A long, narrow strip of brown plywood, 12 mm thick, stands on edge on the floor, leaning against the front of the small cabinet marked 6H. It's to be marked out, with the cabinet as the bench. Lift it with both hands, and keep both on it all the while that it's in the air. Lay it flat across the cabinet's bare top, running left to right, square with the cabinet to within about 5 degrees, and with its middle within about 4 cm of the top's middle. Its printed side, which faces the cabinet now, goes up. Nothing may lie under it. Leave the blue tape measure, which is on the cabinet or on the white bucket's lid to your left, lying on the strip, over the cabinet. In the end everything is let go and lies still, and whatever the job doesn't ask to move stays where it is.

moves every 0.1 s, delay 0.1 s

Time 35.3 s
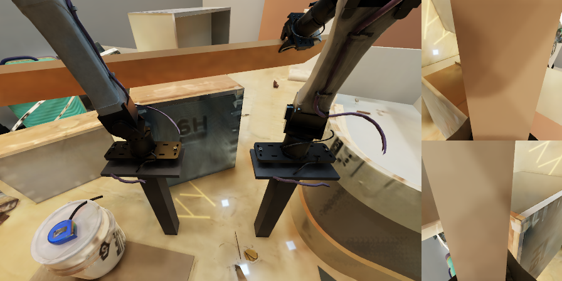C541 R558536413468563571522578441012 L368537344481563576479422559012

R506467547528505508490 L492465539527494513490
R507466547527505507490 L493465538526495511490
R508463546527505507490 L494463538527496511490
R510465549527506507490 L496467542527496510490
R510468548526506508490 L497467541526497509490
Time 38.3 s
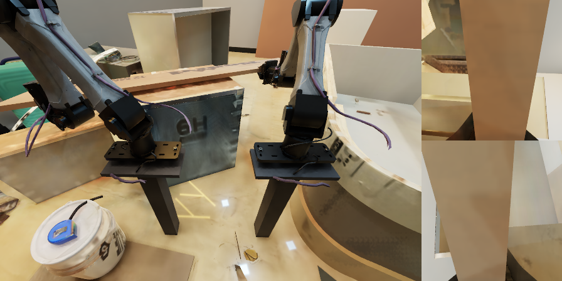C541 R557570469459509591504600492012 L369570397465509593498400509012

R511507507501507501490 L499506504
R512507506500507501490 L499507503
R512507506500507500490 L500506503
R512506505499506500490 L500505502
R512506505499506500490 L501505502
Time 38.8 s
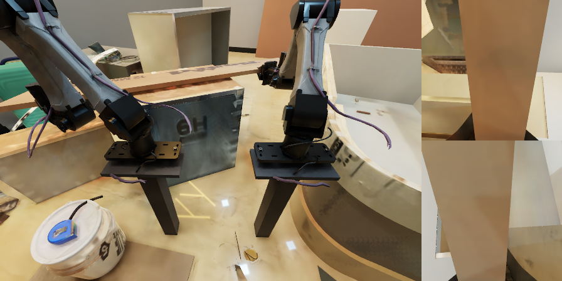C541 R557571470459507591503600493012 L368571397465508593498400507012

R513506505499506500490 L501505502
R513506505499506500490 L501505502
R512506505499506500490 L501505502
R513506505499507500490 L501505501
R513506504499507500490 L501505501
R513506504499507500490 L500505501
R512506504499506500490 L501505501
R513506504499506500490 L501505501
R513506504499506500490 L501505501
R513506504499507500490 L501505501
R513506504499506500490 L501505501
R513506504499506500490 L500505501
R513506504499506500490 L500505500
R513506504499506500540 L499505500499500498540
R513506504499506500540 L500505500499500498540
R512502504500506500540 L500501501500500499540
R506491504503503499513 L500488502502501505512
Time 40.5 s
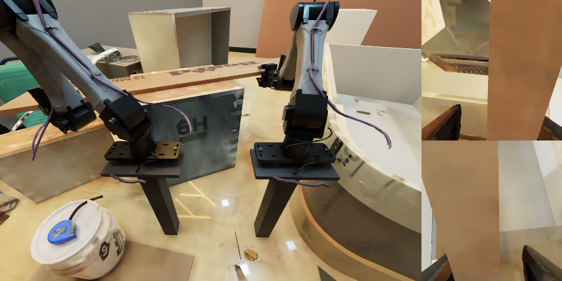C541 R560576470464512592502599488057 L368576397464514592490401511055

R500487504505501499507 L499484502503501507506
R498486504505500499500 L499483502503501507500
R497485503506499499500 L500483502503502507500
R497485503506499499500 L500482502503502508500
R500485491502500498527 L504482491500503506528
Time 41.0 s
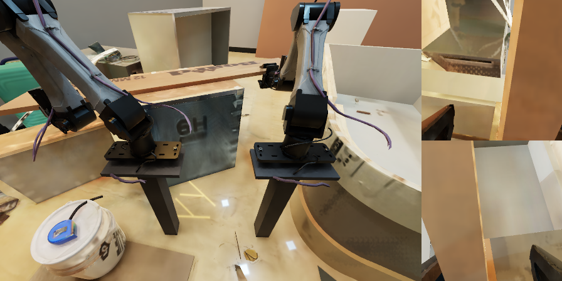C541 R561576470465513593501599487063 L368577397464514592489401511061

R504485480499500496527 L509482480496504505528
R506484466494500494514 L513480471493504504514
R508474461494499492500 L515475469491505505500
R506468467497498491500 L515478476492506505500
R500467467495496490500 L520483476490507502500
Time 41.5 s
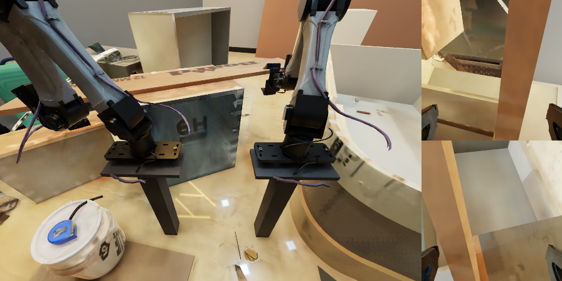C541 R565577458469527591503596473090 L369574386463525589487403522088

R495473463491495491500 L524487473488507499500
R492480471493495493500 L521489480491506499500
R491481476494496494500 L522487480490506499500
R491485479494496494500 L522490478489506497500
R492489482495497495500 L518486468486506496500
